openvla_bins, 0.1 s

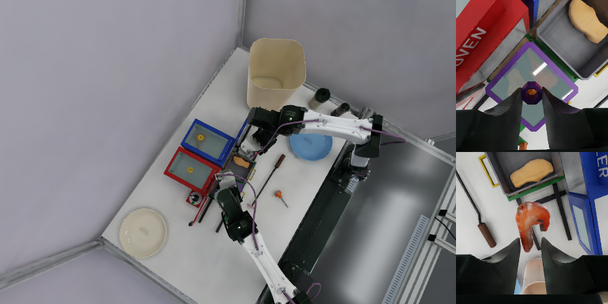R 128 -30 864, -35 46 81, -67 -73 13, 27. L -1 157 879, -19 -47 86, 96 -28 5, 26. Camera 986, 0 -18 -98

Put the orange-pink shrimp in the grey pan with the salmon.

128 128 128 128 128 128 0 128 128 128 128 127 126 143
